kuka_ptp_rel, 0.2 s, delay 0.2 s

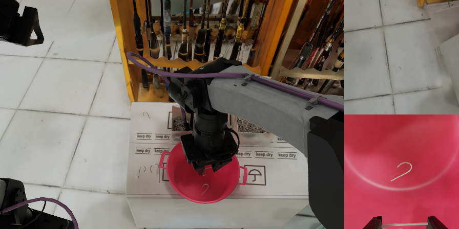R joints 50 115 88 -73 -3 20, 210 -46 88, -16 -9 -98, 49 -87 0, 27. L joints 13 74 90 -78 5 11, 275 362 312, 48 2 -88, 2 -100 -2, 90. Camera -73 -47 676, 56 16 -82, 27 -96 0

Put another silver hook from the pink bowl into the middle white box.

R: PTP_REL {A1 -1.75, A2 -0.98, A3 1.80, A4 1.62, A5 1.79, A6 1.70}
R: GRIP(20.2)
